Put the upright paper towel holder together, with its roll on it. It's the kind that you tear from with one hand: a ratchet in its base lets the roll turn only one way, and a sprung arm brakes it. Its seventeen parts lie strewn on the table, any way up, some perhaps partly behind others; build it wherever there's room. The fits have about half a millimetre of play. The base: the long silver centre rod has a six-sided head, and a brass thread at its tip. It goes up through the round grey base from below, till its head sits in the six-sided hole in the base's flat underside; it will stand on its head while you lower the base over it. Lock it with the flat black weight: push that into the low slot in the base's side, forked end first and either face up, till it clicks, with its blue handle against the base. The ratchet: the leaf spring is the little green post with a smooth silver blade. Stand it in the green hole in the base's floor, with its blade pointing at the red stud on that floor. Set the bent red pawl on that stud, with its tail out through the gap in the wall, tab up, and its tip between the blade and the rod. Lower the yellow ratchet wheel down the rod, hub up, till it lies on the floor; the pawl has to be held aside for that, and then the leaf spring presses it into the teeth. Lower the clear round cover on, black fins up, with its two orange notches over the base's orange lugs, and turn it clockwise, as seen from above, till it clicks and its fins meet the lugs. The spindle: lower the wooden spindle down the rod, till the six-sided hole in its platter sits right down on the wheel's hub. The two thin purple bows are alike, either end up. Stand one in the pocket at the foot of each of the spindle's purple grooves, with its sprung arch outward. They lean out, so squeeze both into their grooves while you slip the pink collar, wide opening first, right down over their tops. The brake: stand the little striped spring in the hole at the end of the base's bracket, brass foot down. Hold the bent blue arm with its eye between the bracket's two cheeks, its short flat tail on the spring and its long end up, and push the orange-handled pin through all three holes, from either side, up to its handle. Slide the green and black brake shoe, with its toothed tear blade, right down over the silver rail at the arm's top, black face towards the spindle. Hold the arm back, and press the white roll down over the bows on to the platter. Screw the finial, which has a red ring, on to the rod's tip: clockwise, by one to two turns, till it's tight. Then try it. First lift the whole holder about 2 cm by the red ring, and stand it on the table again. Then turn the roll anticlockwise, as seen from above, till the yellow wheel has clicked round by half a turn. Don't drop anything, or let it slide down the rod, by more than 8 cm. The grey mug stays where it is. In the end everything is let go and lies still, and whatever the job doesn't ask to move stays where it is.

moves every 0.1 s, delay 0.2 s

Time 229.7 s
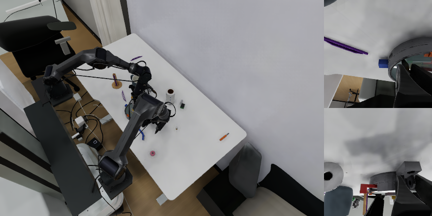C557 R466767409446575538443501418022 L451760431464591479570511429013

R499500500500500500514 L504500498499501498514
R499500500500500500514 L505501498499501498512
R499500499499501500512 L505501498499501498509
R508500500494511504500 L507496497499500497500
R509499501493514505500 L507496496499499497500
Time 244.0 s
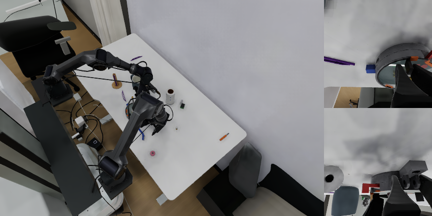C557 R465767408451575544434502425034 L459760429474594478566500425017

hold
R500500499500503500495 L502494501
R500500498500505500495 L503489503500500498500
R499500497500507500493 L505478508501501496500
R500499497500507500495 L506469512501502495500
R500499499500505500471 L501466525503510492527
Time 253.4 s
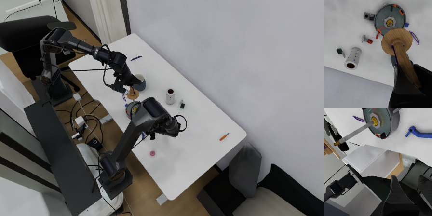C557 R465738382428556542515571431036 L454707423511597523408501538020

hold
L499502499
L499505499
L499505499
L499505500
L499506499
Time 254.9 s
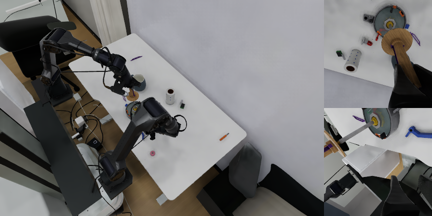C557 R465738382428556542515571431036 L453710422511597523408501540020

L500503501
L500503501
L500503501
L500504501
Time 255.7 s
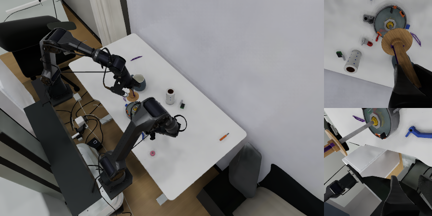C557 R465738382428556542515571431036 L453711422512597523408501540020

L501505501
L500505501
L500505501
L500504502
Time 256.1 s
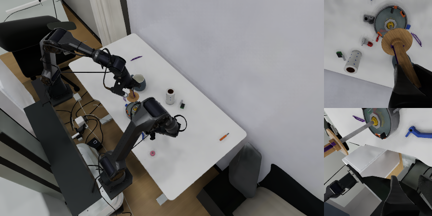C557 R465738382428556542515571431036 L453712422512597523408502540020

L500503502
L500503502
L500503502
L500502502
hold
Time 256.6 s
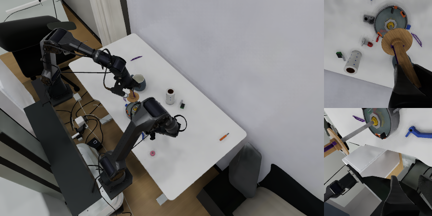C557 R465738382428556542515571431036 L453712422512597523409501540020

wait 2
L500507500500501500490
L500514500500502500490
L500525500500504500490
L501533500500505500490
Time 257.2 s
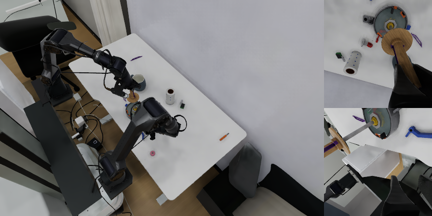C557 R465738382428556542515571431036 L453714422512597523409501541020

L501537500500506500490
L501536500500506500490
L501525499500505500490
L501521499500504500490
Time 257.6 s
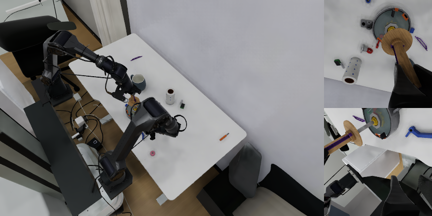C557 R465738382428556542515571431036 L453725422513597523411501546020

L501518500500503500490
L501518500500503500490
L500516500499503500490
L500511500
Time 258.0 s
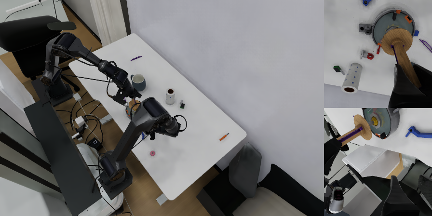C557 R465738382428556542515571431036 L453732422513597522413501549020

L500509500
L500509499500502500490
L500509499
L500510499500502500490
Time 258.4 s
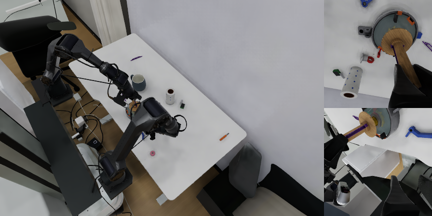C557 R465738382428556542515571431036 L453736422514597521414501550020

L500509500
L500506500
L499503500
hold
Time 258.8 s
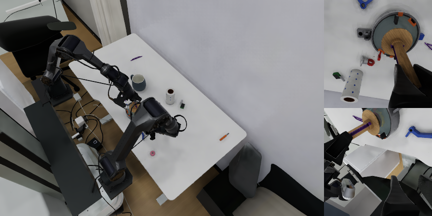C557 R465738382428556542515571431036 L453738422514597521415501552020

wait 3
L500502500
L500503500
L500506500
L499508500
L500507500
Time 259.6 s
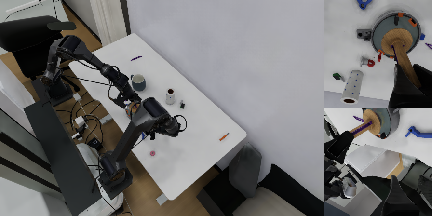C557 R465738382428556542515571431036 L453739422514597521415501552020

L500506500
L499506500
L499504500
L499503500
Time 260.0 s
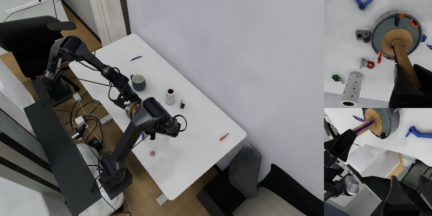C557 R465738382428556542515571431036 L453741422514597521415501552020

hold
hold
L500501500500501500520
L500501500500501500520
L500502500500501500517
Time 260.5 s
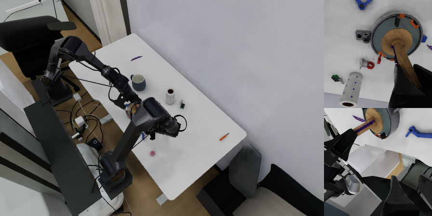C557 R465738382428556542515571431036 L453742422514597521415501552022

hold
hold
hold
hold
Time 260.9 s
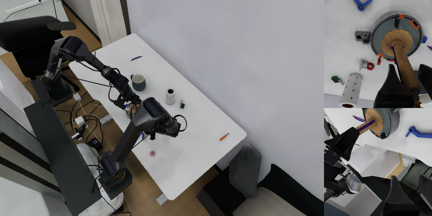C557 R465738382428556542515571431036 L453742422514597521415501553039

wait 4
L498494498
L497489497
L495478495
L496467493
L497455493500499499496
L500448494500498497500
L503449501499494496500
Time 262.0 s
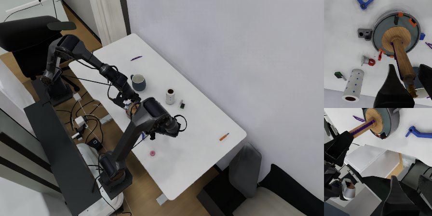C557 R465738382428556542515571431036 L453735422516596521415502553038

L504454508497490495500
L497477521494483497500
L491497531490477499500
L482517541488470501500
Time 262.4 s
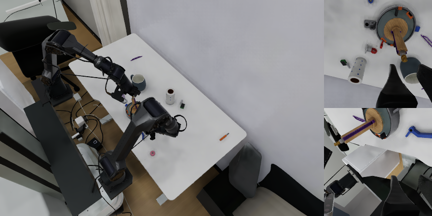C557 R465738382428556542515571431036 L454722424519596521412507547036

L475528543486466502500
L473531542485464501500
L471531541485462500500
L471533538487463500500
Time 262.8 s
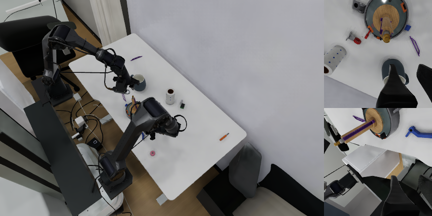C557 R465738382428556542515571431036 L446730439509599514401508513036

L470536534488464501500
L474543523491471502500
L478548513492479503500
L485546503495488503500
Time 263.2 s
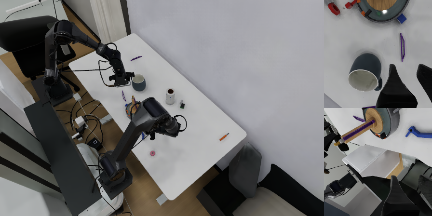C557 R465738382428556542515571431036 L435741451505600504404506473036

L489541498496494503500
L495525497498497502500
L498512497
L500503498
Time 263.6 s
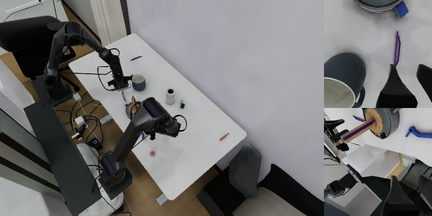C557 R465738382428556542515571431036 L430755452501600500406501465036

hold
hold
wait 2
L501507496
L502514494
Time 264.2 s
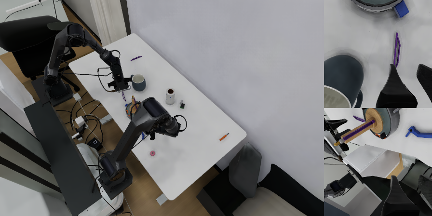C557 R465738382428556542515571431036 L430755452500600500407500464036

L504521491
L505522490
L506519491
L507516494
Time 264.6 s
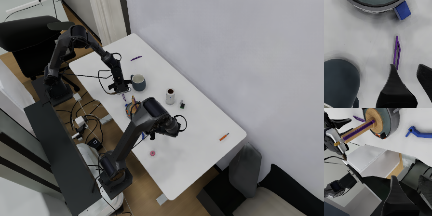C557 R465738382428556542515571431036 L430761449499600499407499462036

L507513497
L506511498
L506509498
L506507498
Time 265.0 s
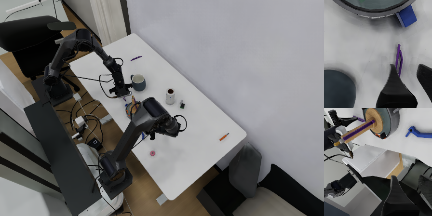C557 R465738382428556542515571431036 L430767448499600499408499462036

L506506499
L505507499
L505507499
L504504499
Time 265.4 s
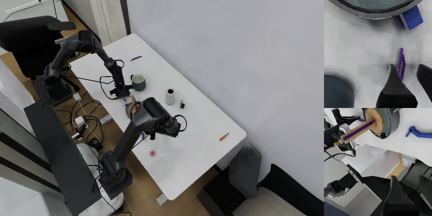C557 R465738382428556542515571431036 L431769448499600499408499461036

L505501500
L505500500
L505500500
L504499500
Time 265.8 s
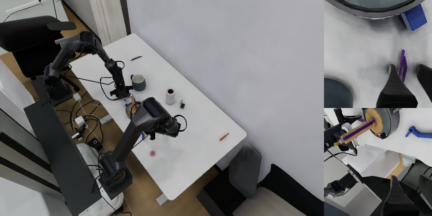C557 R465738382428556542515571431036 L431771448500600499408499461036

L504499499
L503500499
L502500499
hold
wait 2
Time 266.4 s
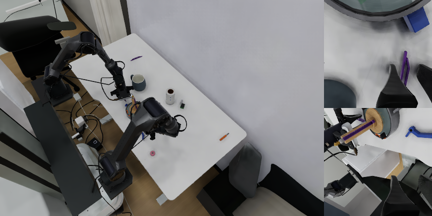C557 R465738382428556542515571431036 L432771448500600499407500463036

L500500500500500500464
L500500500500500500464
L500500500500500500478
L500500500500500500494
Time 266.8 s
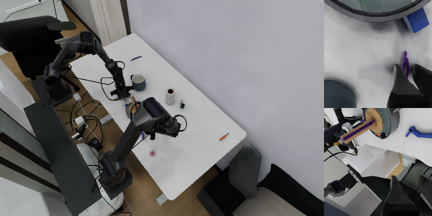C557 R465738382428556542515571431036 L432771448500600499407500463007

L500500500500500500494
L500500500500500500494
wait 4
R501499509496496493491 L499492500500498500494
R502498517493492485491 L499485499499497500494
R506492533491490473495 L498473500497487501494
R509488544491489466500 L496464500495478501494
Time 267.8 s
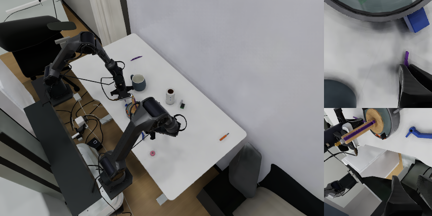C557 R465737384430560538521568430028 L432770448501600500407501462007

R510479553496492464500 L493459498490463503494
R510473557500496466500 L492457496486452504494
R506466557506499470500 L493460493483445505494
R503461557510502474500 L495464490481443506494
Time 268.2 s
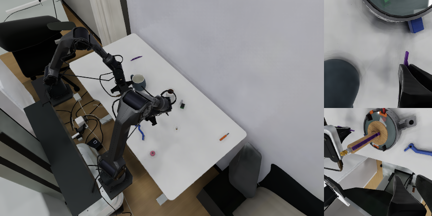C557 R466732398452584525552550431027 L433758447503600494423498436007

R499456555513503478500 L498469487478443507494
R495453553515503481500 L501472487477443507494
R491449551517503484500 L507471487475444507494
R487447549518503486500 L511469487474444507494
